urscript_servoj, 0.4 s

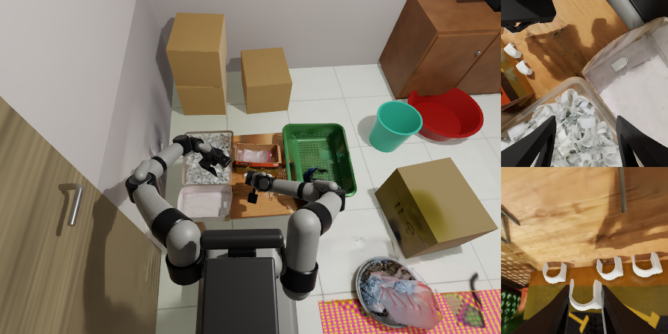R joints -45 29 -80 -89 -74 4 -59, 473 -71 59, 48 -14 -87, 28 96 0, 27. L joints -63 34 -73 -67 7 -21 -71, 458 112 178, -25 -35 -90, -81 59 0, 52. Camera -177 -12 1292, 50 -1 -86, -2 -100 0
servoj([-0.7928, 0.5098, -1.3980, -1.5473, -1.2942, 0.0738, -1.0265]) # right
rq_move(179) # right
servoj([-1.1048, 0.6019, -1.2665, -1.1647, 0.1230, -0.3625, -1.2370]) # left
rq_move(109) # left

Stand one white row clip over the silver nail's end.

servoj([-0.8365, 0.5549, -1.5436, -1.6826, -1.4118, -0.0022, -0.9272]) # right
rq_move(191) # right
